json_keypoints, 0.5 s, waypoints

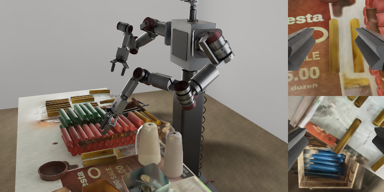R 310 -473 256, 31 2 -95, 63 -76 19, 82. L 598 301 190, 56 -2 -83, -3 -100 0, 54. Camera 894 1739 911, -32 -88 -34, -94 34 0
{"right": {"points": [273.4, -474.9, 370.1, 278.2, -434.2, 246.2, 342.4, -511.6, 265.6]}, "left": {"points": [530.9, 303.0, 289.4, 597.1, 263.8, 190.2, 599.7, 337.7, 190.3]}}

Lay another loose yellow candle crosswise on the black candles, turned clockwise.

{"left": {"points": [551.2, 307.7, 155.9, 618.2, 268.2, 57.1, 619.8, 343.7, 56.8]}}
